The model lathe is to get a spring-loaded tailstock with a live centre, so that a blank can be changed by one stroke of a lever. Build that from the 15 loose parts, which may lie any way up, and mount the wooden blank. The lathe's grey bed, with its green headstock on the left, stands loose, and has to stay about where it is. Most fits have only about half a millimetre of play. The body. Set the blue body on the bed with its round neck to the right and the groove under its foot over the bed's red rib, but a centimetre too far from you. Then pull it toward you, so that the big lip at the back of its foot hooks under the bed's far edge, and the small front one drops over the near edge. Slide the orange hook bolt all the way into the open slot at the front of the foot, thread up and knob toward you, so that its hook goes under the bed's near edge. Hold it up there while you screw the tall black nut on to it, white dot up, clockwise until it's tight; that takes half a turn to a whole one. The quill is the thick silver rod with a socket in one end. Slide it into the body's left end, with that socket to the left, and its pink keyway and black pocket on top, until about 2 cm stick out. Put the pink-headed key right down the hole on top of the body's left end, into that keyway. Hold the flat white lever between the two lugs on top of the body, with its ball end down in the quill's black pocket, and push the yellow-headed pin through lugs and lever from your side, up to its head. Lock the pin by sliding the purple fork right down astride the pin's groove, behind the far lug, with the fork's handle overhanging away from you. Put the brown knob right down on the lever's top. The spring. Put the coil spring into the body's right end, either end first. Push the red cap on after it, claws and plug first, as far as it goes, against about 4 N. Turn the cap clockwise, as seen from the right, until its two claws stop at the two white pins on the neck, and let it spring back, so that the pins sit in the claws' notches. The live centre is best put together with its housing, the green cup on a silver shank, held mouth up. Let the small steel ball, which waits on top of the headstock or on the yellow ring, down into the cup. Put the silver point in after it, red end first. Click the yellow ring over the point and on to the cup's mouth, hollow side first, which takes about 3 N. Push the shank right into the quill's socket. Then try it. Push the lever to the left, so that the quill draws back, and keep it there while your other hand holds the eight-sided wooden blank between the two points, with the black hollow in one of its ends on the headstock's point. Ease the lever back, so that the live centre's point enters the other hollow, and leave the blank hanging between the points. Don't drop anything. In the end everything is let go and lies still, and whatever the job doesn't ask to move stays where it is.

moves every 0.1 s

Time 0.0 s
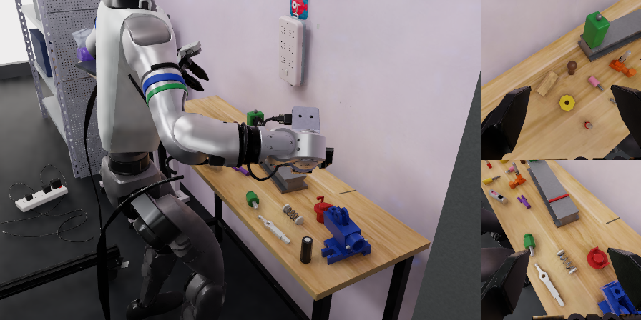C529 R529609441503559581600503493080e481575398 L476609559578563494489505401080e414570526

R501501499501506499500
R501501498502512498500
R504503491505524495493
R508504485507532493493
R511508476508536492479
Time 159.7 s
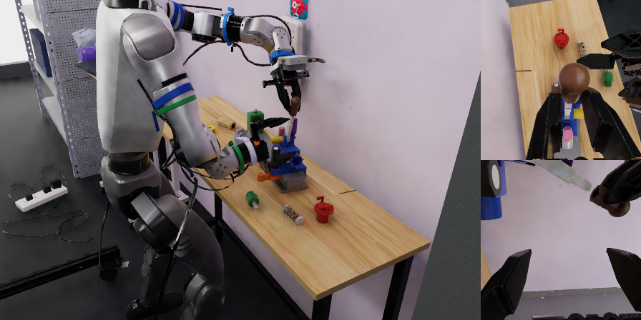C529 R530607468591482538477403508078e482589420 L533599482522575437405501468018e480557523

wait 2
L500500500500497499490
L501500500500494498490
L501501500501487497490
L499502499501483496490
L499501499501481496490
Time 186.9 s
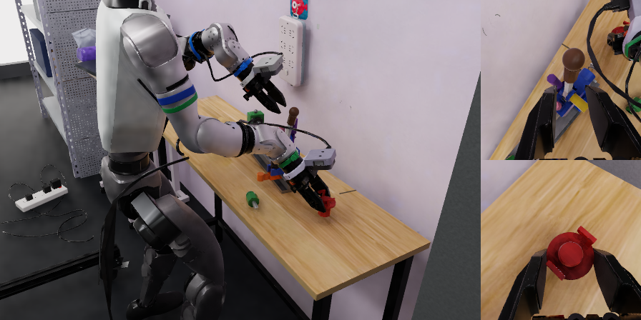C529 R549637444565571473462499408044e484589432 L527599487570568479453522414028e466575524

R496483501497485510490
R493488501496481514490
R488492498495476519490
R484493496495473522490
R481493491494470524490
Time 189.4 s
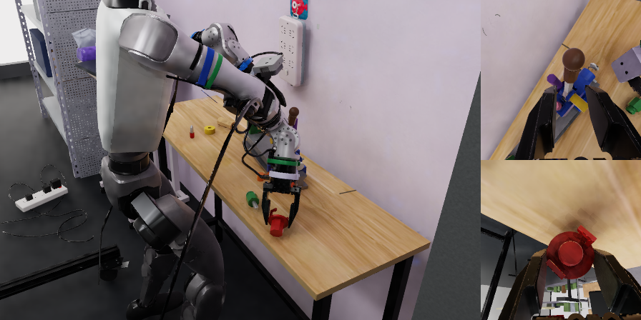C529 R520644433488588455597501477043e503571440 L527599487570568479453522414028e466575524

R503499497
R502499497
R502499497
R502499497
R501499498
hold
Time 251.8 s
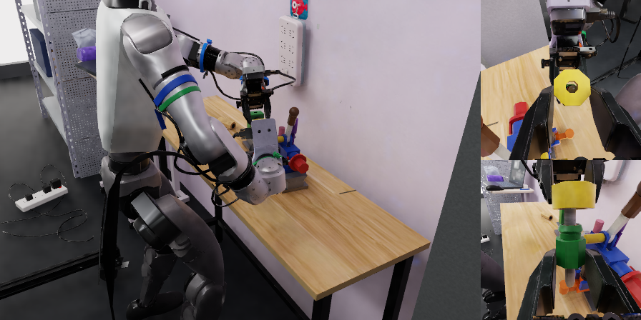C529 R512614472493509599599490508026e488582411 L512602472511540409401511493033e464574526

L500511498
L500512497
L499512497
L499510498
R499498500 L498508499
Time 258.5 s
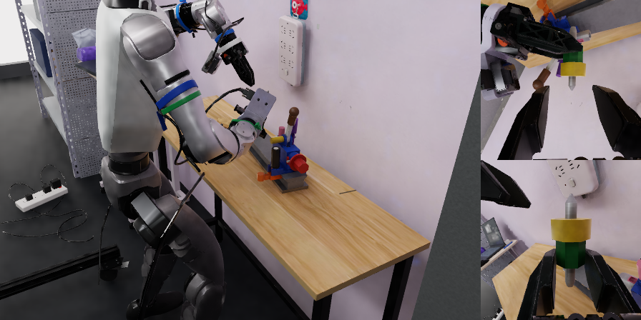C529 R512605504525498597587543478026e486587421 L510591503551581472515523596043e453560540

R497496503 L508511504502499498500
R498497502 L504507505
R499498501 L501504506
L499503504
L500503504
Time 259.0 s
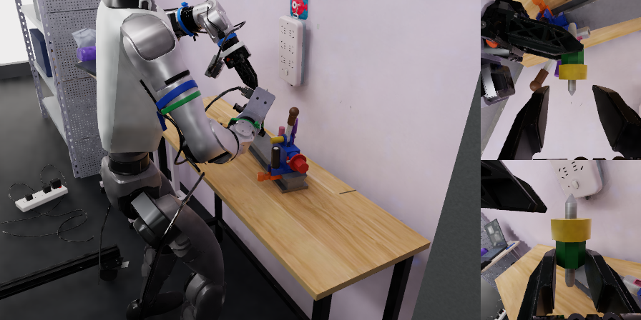C529 R512604504525496597587544479026e486587421 L511592504553581473516522596043e454562539

L499503503
L500502503
L500501502
L500500502
hold
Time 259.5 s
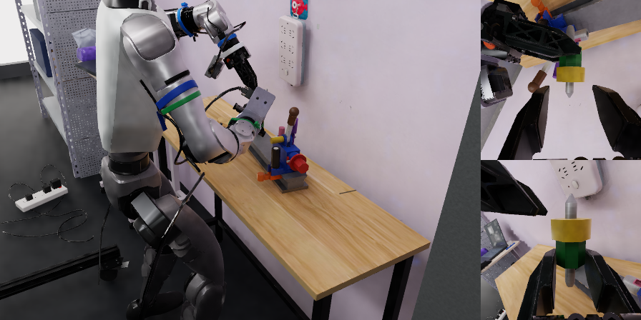C529 R512604504525496597587544479026e486587421 L511593504552581474514522596043e454562539

hold
L505506499502500501500
L509512497504501501500
L511516495503501501500
L509517496
L508513497
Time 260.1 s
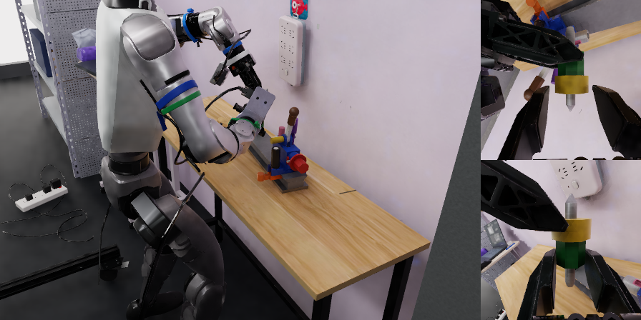C529 R512604504525496597587544479026e486587421 L514598503552582475514520597043e457565537

L507511497
L504508497
L503505497
L501503498500500500495
L500501497500501500495
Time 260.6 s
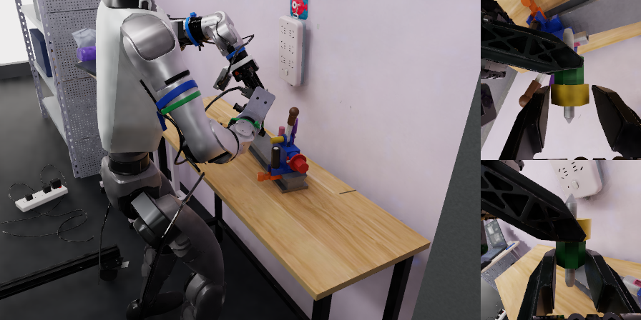C529 R512604504525496597587544479026e486587421 L516600503551582476514519597041e458566536

L500500497
L500500497
L500500497
L501499498
L501499498499500500462
L501499499499500500462
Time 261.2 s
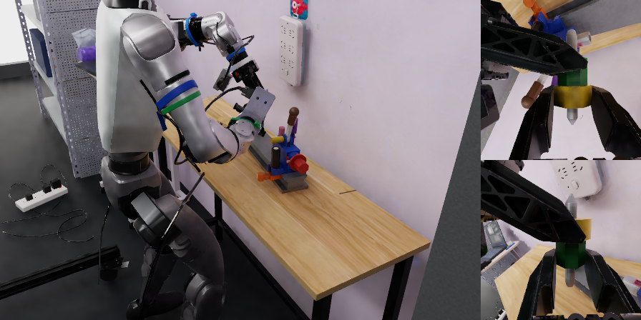C529 R512604504525496597587544479026e486587421 L516601502551582476515520597033e458566535

L500500501500500500468
L501500501500500500468
L500500500500500500468
L500500500
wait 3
R500500500500500500514
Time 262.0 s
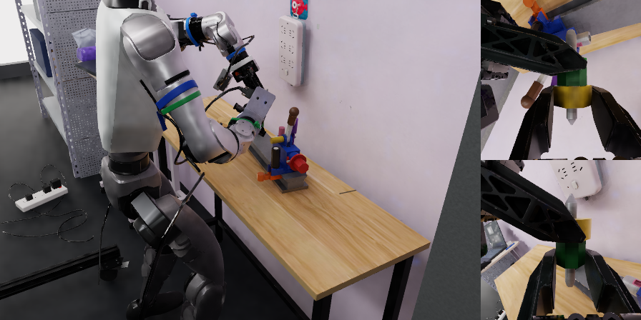C529 R512604504525496597587544479026e486587421 L516601502551582475515520597033e458566535

R500500500500500500510
R500500500500500500509
hold
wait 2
R500501495
R499501490
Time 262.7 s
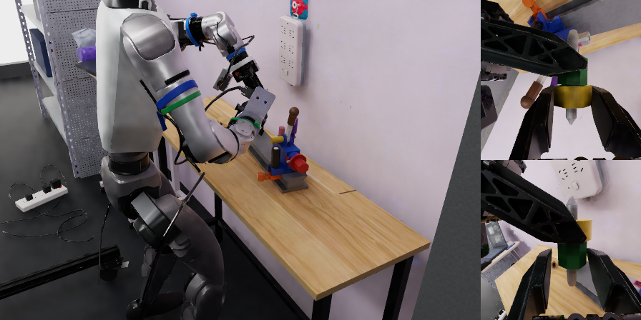C529 R512603504525496597587544479036e486586420 L516601502551583476515520597033e458566535

R496501480
R494502473
R494505466495503495505 L498501501497494501490
R495509463490505489505 L496503502493489502490
R500520458486505483527 L494509507485480504490
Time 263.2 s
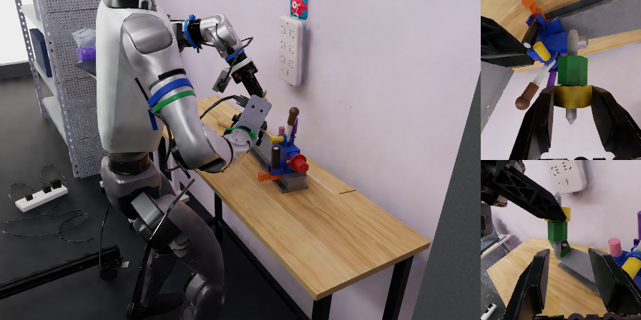C529 R511606490529502596589536472045e484584410 L515602503551583477506524597033e456568535

R503529456484504481524 L496512513479474505490
R507534459483504480528 L500516522476469507490
R509534463482503480516 L504517528475468507490
R507523476486502485509 L506520530474469507490
R505515483489501489500 L507522529473469507490
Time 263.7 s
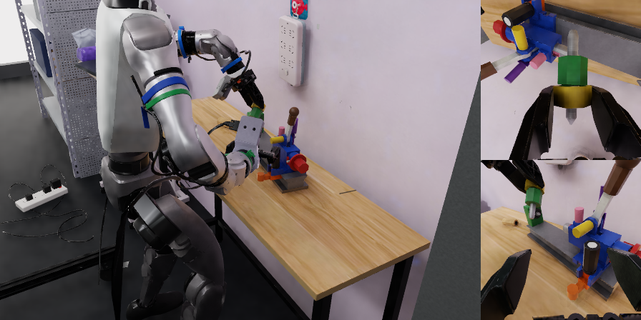C529 R513617477535514593593505464078e481582405 L515611513553580472463552577033e448573534

R501508491493501494500 L508523527473469506490
R500506494496501497500 L508524526473469506490
R499505495 L507525522473469504490
R499505496 L507525519473469503490
R500505496 L506523513475470502490
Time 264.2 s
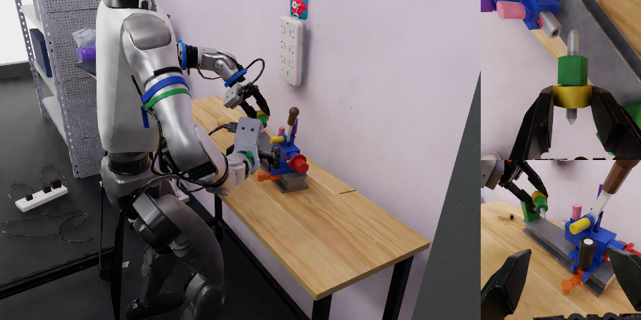C529 R513618476536516592593500463078e481582405 L519621521561572468434569529033e448577530

R500504496 L505520510477472501490
R500503497 L503518505479475499490
R499502498 L502516503480476498490
L502513500483480498490
L502510499486483498490
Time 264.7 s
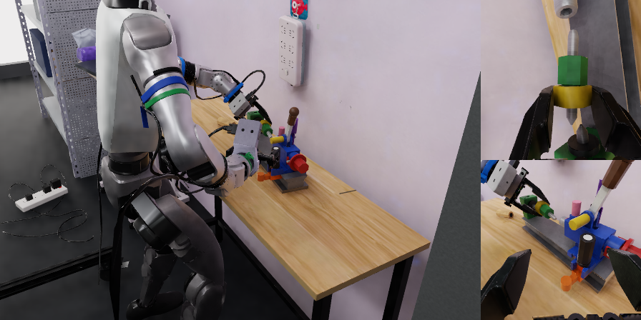C529 R513619475536517592593500463078e481582405 L521629523572563472432571485033e447582524

L502505495491490498490
L502503492495495499490
L501500493
L501499494
L499500496
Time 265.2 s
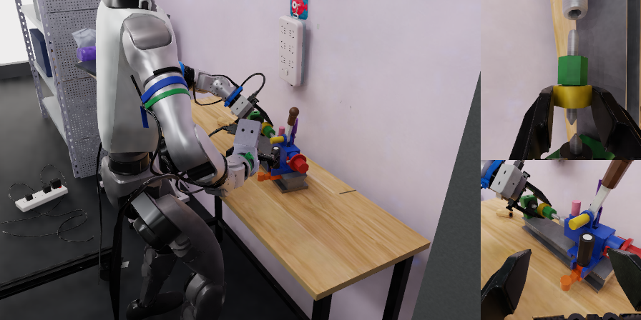C529 R513619475536517592593500463078e481582404 L522630522575561475434571476033e447584522

L499500496
L499500496
L499500496
L499500496
L499500497
hold
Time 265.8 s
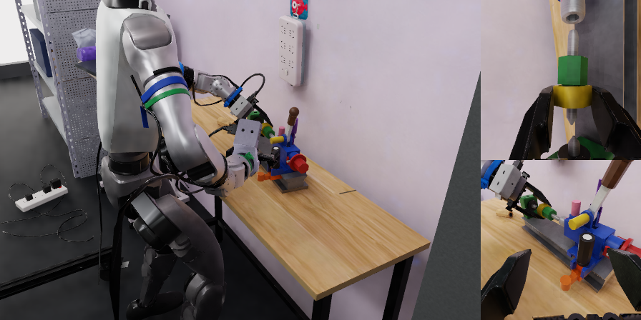C529 R513619475537517592593500463078e481582404 L521629521575561474434571476033e447584522

hold
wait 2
L501501497497501499505
L502501495494501498500
L501501495495501498500
L501499497497501498500
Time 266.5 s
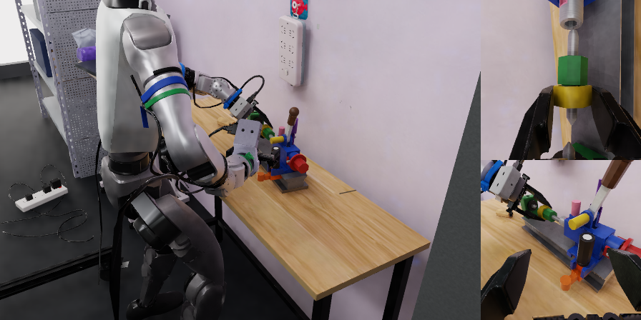C529 R513619475537517592593500463078e481582404 L521630520575559470435571473033e448584522

L501498499
hold
L502498501
L502499501
hold
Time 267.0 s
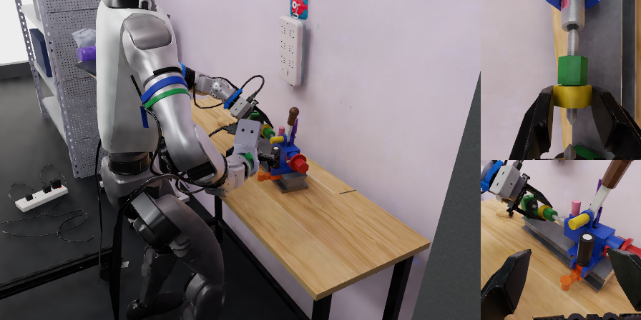C529 R513619475537517592593500463078e481582404 L522630519576558469435571473033e448584522

hold
hold
hold
L500499500500499501500
L500499500499499503500
L501499498
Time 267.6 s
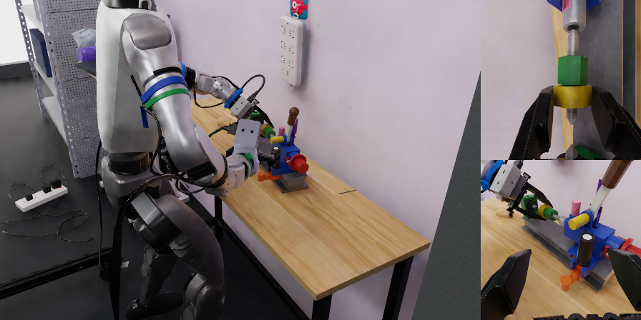C529 R513619475537517592593500463078e481582404 L522630519575559469434570473033e448584522

L501500496
L503499493
L503500491
L501502493
L501501492
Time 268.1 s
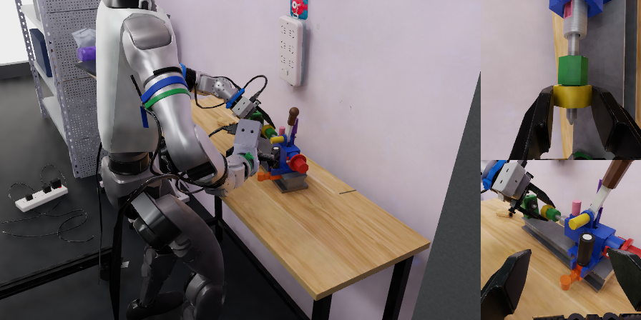C529 R513619475537517592593500463078e481582404 L523629517575559470434569471033e448585521

L501501491
L501501492
L502501492
L502501491
L501501492
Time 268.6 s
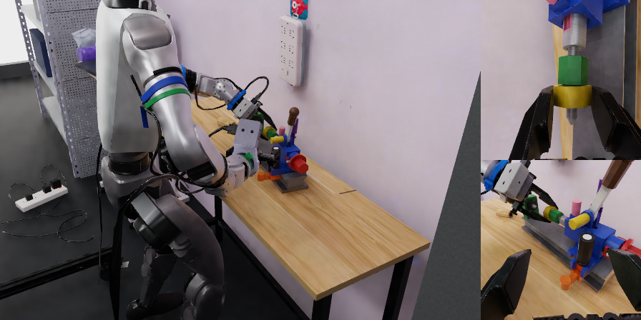C529 R513619475537517592593500463078e481582404 L524629514575559470434569471033e448585520

L501501492
L502501492
L502501492
L500501495
L500501497
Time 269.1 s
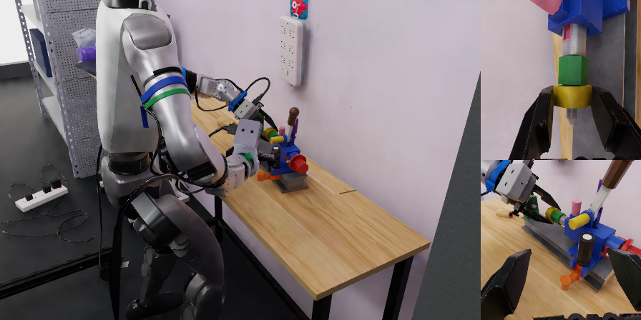C529 R513619475537517592593500463078e481582404 L524629513575559470434569471033e448586519

L499501497
L499501497
L500501497
L499501498
L499501498
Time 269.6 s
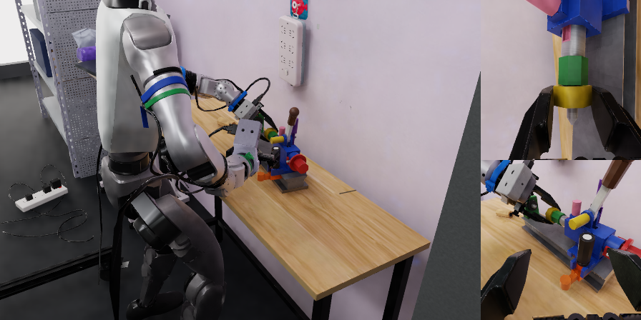C529 R513619475537517592593500463078e481582404 L524630512575559470434569471033e448586518

hold
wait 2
L500500499500501500514
L500500499500501500511
L500500500500500500507
L500500502
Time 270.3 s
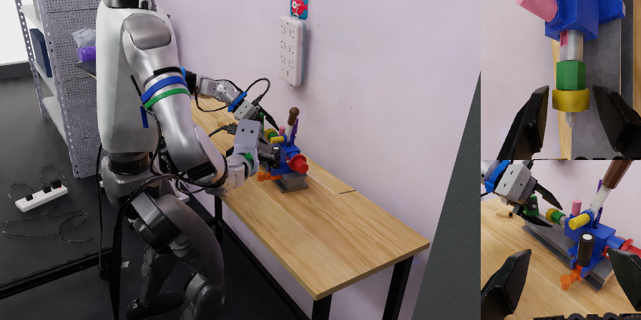C529 R513619475537517592593500463078e481582404 L524630511574559469433569472044e448586518

L500500502
L500500502
L497498504
L494496506
L488490508
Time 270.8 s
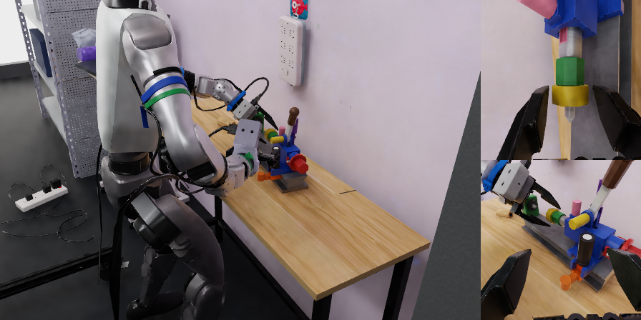C529 R513619475537517592593500463078e481582404 L523629513574560469433569472044e446586518

L484486509
L483483509498495498500
L484483510496491496500
L485486512491484493500
L486488514488479492500
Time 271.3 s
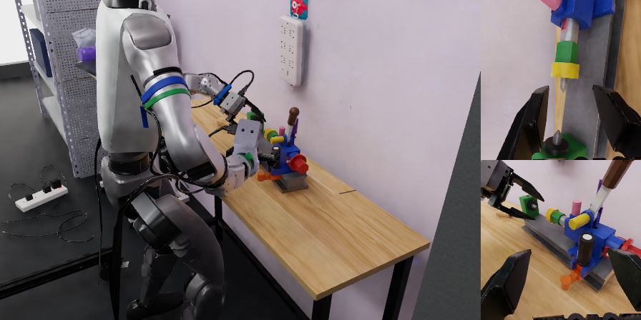C529 R513619475537517592593500463078e481582404 L515624516580555475440569460044e435587517

L483490519485473491500
L479492524484469490500
L474495530483466491506
L472497533482465492506
L469500538482465493510
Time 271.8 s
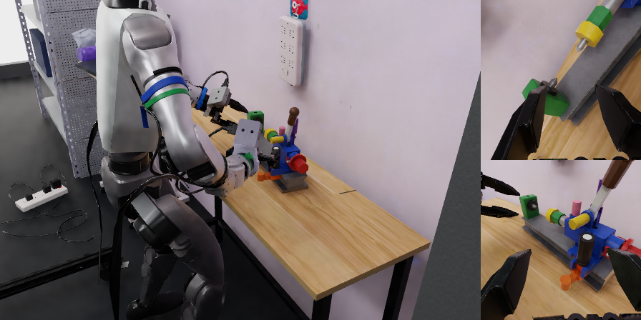C529 R513619475537517592593500463078e481582404 L504623527591542504476558422050e425588506

L467503540482464494507
L466507542481464496510
L465510542481464498507
L466513544480464500511
L467516543479464501508
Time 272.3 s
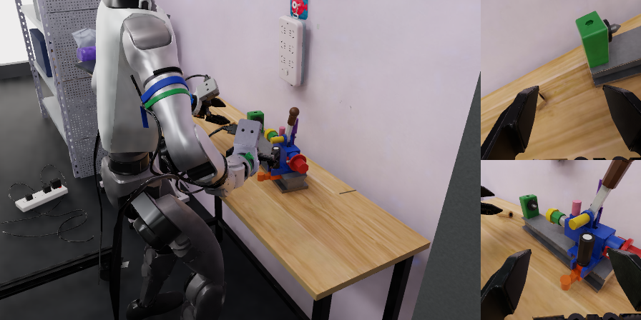C529 R513619475537517592593500463078e481582404 L491626545580544540526534410066e424589498

L471520543477465502509
L475522541477466502505
L482525537474467504500
L487530532472468505500
L495529523476476505500
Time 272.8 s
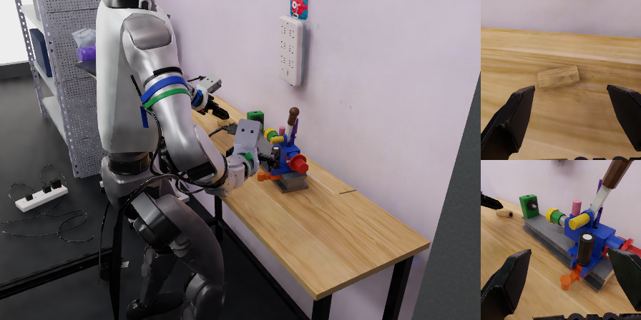C529 R513619475537517592593500463078e481582404 L487634563556562555567506426073e435591502

L499528518482483505500
L499522510490492504500
L499516506495497503500
L498509502
L500503502
